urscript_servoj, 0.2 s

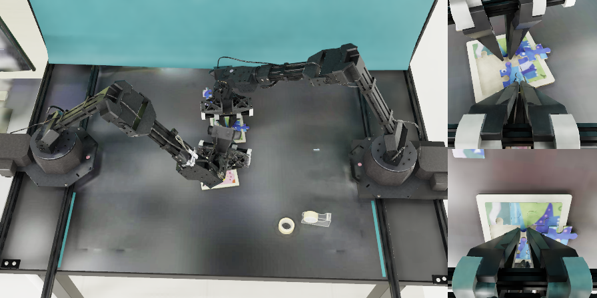R joints -19 35 -7 0 62 65, 149 -8 15, 0 -1 -100, 13 -99 1, 6. L joints -13 46 4 -107 -72 42, 86 -17 16, 89 -19 -42, -19 -98 3, 0. Camera -773 -23 1254, 56 1 -83, 3 -100 0
servoj([-0.3277, 0.6177, -0.1170, -0.0010, 1.0802, 1.1263]) # right
rq_move(228) # right
servoj([-0.2211, 0.7994, 0.0640, -1.8715, -1.2479, 0.7267]) # left
rq_move(255) # left

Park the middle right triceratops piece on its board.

servoj([-0.3321, 0.5994, -0.1199, 0.0007, 1.0820, 1.1275]) # right
rq_move(255) # right
servoj([-0.2245, 0.8103, 0.0774, -1.8935, -1.2355, 0.7319]) # left
